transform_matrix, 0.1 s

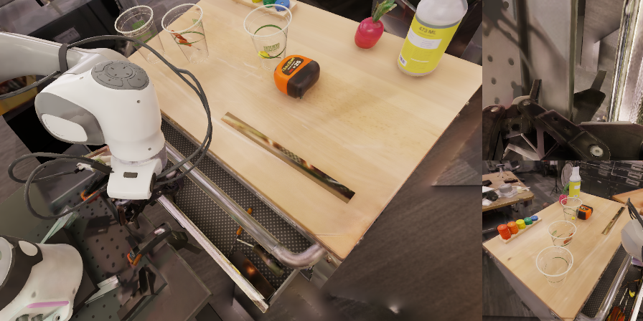R 224 -27 -96, -40 0 -92, 92 3 -40, 87. Camera 320 -372 451, 20 46 -86, 71 -68 -20
matrix: -0.026 0.916 -0.400 0.224 1.000 0.026 -0.003 -0.027 0.008 -0.400 -0.917 -0.096; gripper: 0.087

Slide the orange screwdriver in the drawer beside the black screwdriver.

matrix: -0.033 0.919 -0.392 0.226 0.999 0.033 -0.006 -0.028 0.007 -0.392 -0.920 -0.097
